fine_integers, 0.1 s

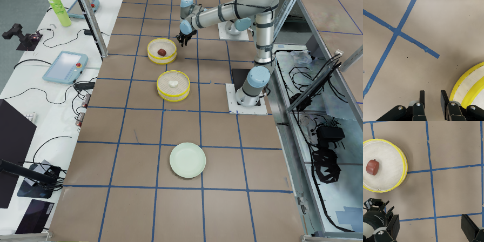R 496 -223 339, 0 0 -100, -9 -100 0, 89. L 428 -59 84, 0 0 -100, 86 50 0, 27. Camera 469 1130 1012, -3 -49 -87, -100 -2 5
49616,-22277,33869,31379,-1467,53,8940,42791,-5917,8380,15642,27215,4,2657

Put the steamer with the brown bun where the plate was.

49616,-22276,33872,31380,-1466,54,8940,43892,-5406,8894,16924,26436,1,3600
